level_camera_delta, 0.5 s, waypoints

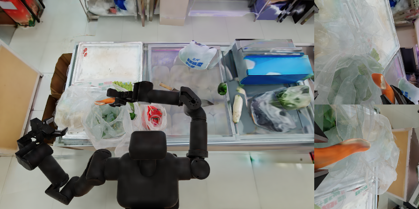R -289 987 386, -77 63 12, 6 -11 99, 44. L -567 957 230, 41 59 70, 86 1 -51, 107. Camera 1267, 1 94 34, 100 -1 0

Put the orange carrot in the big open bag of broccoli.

R500540503500500500456
